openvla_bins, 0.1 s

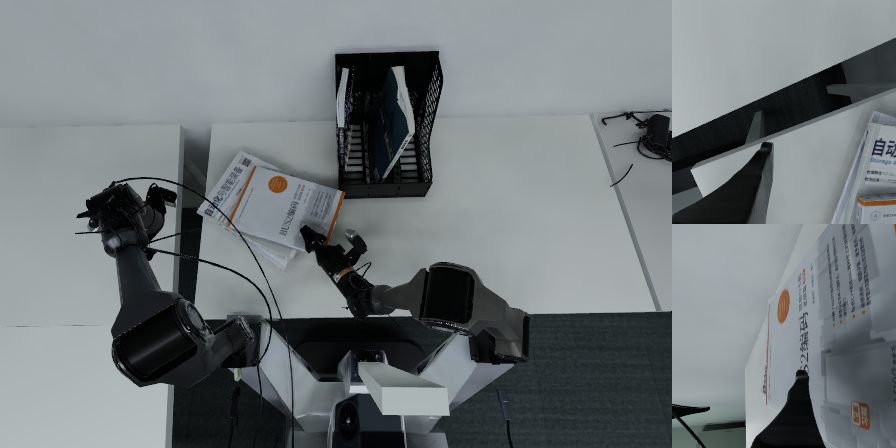R -60 31 867, -56 -62 55, 35 42 84, 63. L -394 5 774, -20 17 97, 29 -93 22, 101. Camera 901, -2 -34 -94

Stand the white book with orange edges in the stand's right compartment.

129 127 124 128 129 128 136 128 128 128 128 128 128 255
